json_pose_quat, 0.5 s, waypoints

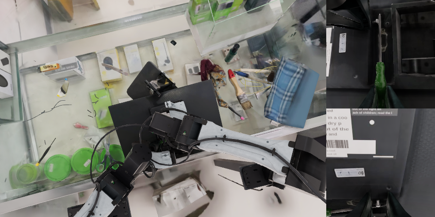R 210 -23 63, 14 -1 -99, 6 -100 2, 18. L 183 62 59, 37 -57 -73, -90 -4 -43, 10. Camera 154 48 842, 18 -4 -98, -22 -98 0
{"right": {"position": [0.210, -0.023, 0.063], "rotation": [0.007, 0.997, 0.028, 0.068], "gripper": 0.018}, "left": {"position": [0.183, 0.062, 0.059], "rotation": [0.056, 0.623, -0.691, 0.363], "gripper": 0.010}}

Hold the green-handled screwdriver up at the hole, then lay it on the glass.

{"right": {"position": [0.209, -0.024, 0.066], "rotation": [0.004, 0.996, 0.024, 0.081], "gripper": 0.019}, "left": {"gripper": 0.000}}
